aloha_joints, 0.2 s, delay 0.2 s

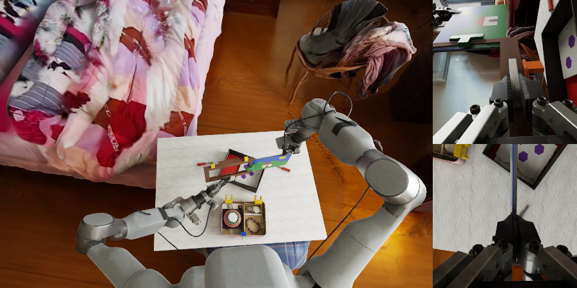R joints -111 -56 55 78 57 -2 -66, 518 -263 286, -5 16 -99, 99 14 -2, 4. L joints 1 -45 88 -93 27 5 -44, 468 -26 167, 55 -84 0, -1 0 -100, 8. Camera 49 49 1391, 44 -2 -90, -6 -100 -1
[0.015, -0.783, 1.540, -1.616, 0.474, 0.087, -0.772, 0.08, -1.946, -0.974, 0.961, 1.366, 0.991, -0.043, -1.156, 0.04]

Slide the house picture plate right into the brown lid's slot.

[0.014, -0.784, 1.538, -1.617, 0.475, 0.087, -0.772, 0.00, -1.940, -0.990, 0.972, 1.385, 0.999, -0.063, -1.149, 0.00]
